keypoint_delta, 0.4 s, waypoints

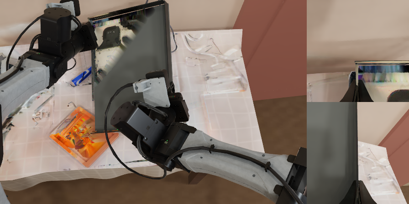R 53 703 324, 22 37 90, 91 -42 -5, 2. L -160 749 518, 29 56 78, 91 -41 -4, 2. Camera 859, 2 93 38, 100 -2 0

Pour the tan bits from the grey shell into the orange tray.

R497499498509500498500502498 L497508495503501497512499497
